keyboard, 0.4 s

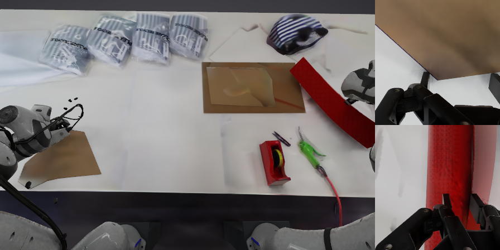R 750 744 433, 24 96 14, -82 28 -49, 32. L -653 898 332, -14 97 17, -79 0 -62, 81. Camera 902, 0 92 38, 100 0 0

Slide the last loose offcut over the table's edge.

R> x32 L> d6 s27 x1
